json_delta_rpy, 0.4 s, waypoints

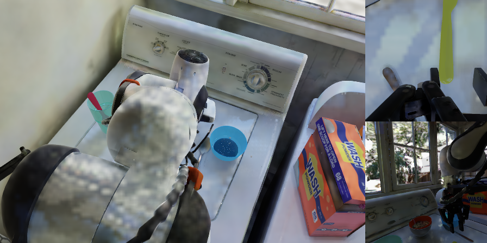R 558 110 91, -16 9 -98, 39 92 2, 37. Camera 112 -155 908, 54 28 -79, 46 -89 0

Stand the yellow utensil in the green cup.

{"arm": {"position": {"x": 3.6, "y": -1.2, "z": -70.2}, "rotation": {"roll": 0.2, "pitch": -0.4, "yaw": 0.1}, "grip": 0.43}}
